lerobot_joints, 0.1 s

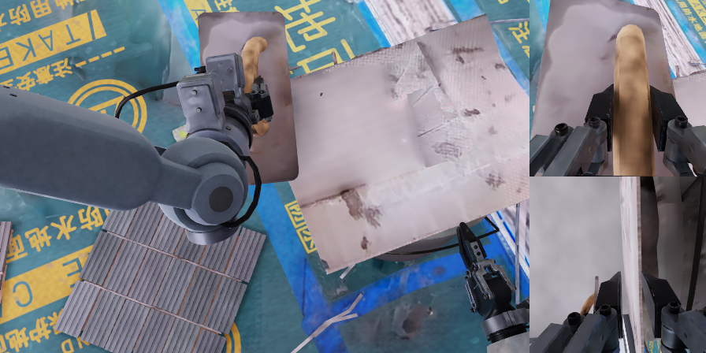R joints -88 49 11 97 115 -4 -28, 423 -190 273, 88 46 -8, -7 -5 -100, 17. L joints 142 49 -75 -117 -133 -37 -51, 550 151 368, 77 0 -64, 22 -94 26, 24. Camera 114 39 1176, 35 7 -94, 21 -98 0
{"right_j1.pos": -88.2, "right_j2.pos": 49.4, "right_j3.pos": 11.3, "right_j4.pos": 96.6, "right_j5.pos": 114.7, "right_j6.pos": -4.1, "right_j7.pos": -27.7, "right_grip.pos": 17, "left_j1.pos": 142.1, "left_j2.pos": 49.4, "left_j3.pos": -75.1, "left_j4.pos": -117.2, "left_j5.pos": -132.7, "left_j6.pos": -37.4, "left_j7.pos": -51.0, "left_grip.pos": 24}

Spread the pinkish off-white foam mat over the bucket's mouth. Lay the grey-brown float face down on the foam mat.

{"right_j1.pos": -95.5, "right_j2.pos": 46.0, "right_j3.pos": 14.3, "right_j4.pos": 100.0, "right_j5.pos": 115.9, "right_j6.pos": -3.2, "right_j7.pos": -30.9, "right_grip.pos": 18, "left_j1.pos": 147.0, "left_j2.pos": 60.5, "left_j3.pos": -80.5, "left_j4.pos": -111.8, "left_j5.pos": -134.6, "left_j6.pos": -40.9, "left_j7.pos": -55.7, "left_grip.pos": 0}
